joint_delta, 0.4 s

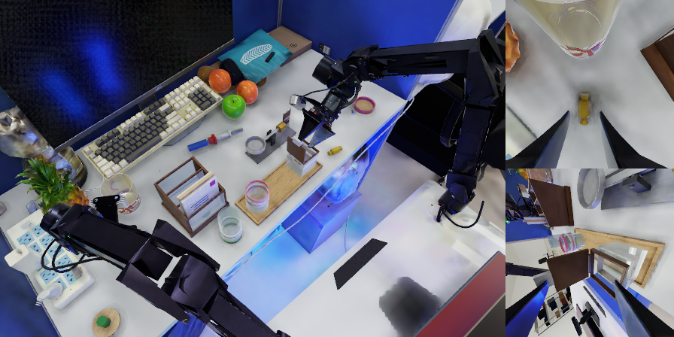R joints 15 108 82 -50 -51 15, 344 -70 122, -7 78 -62, 6 -62 -79, 86. L joints 23 122 95 -49 17 52, 443 444 28, 30 -18 -94, -50 -87 1, 42. Camera 18 368 766, 44 -35 -83, -62 -78 0

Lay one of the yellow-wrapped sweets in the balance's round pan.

R500500500500500500501 L494512492524493488499
